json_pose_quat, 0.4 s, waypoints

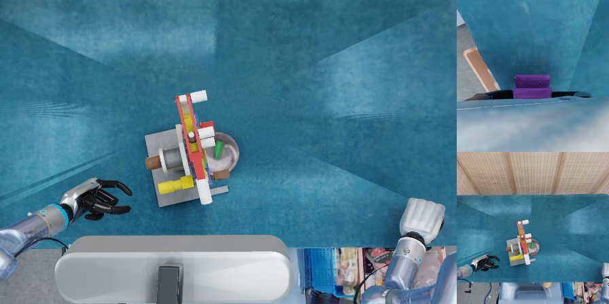R 249 -488 44, -7 -11 -99, 96 -29 -4, 40, tips -18 91 120, -34 119 144, -35 76 91, -47 74 74, -61 70 60. L 285 188 168, 5 -99 -14, 65 15 -75, 47, tips 10 90 126, 30 125 149, 31 83 91, 43 84 73, 56 79 58. Camera 235 -33 1152, 16 0 -99, 1 -100 0
{"right": {"position": [0.249, -0.488, 0.044], "rotation": [0.022, 0.799, 0.597, -0.062], "gripper": 0.040, "thumb": [-0.018, 0.091, 0.120], "index": [-0.034, 0.119, 0.144], "middle": [-0.035, 0.076, 0.091], "ring": [-0.047, 0.074, 0.074], "little": [-0.061, 0.070, 0.060]}, "left": {"position": [0.285, 0.188, 0.168], "rotation": [0.245, 0.245, 0.716, -0.606], "gripper": 0.047, "thumb": [0.010, 0.090, 0.126], "index": [0.030, 0.125, 0.149], "middle": [0.031, 0.083, 0.091], "ring": [0.043, 0.084, 0.073], "little": [0.056, 0.079, 0.058]}}

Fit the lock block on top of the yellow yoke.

{"right": {"position": [0.259, -0.421, 0.074], "rotation": [-0.171, 0.866, 0.469, 0.021], "gripper": 0.000}, "left": {"position": [0.227, 0.138, 0.143], "rotation": [0.279, 0.078, 0.652, -0.701], "thumb": [0.010, 0.090, 0.125], "index": [0.030, 0.124, 0.149]}}
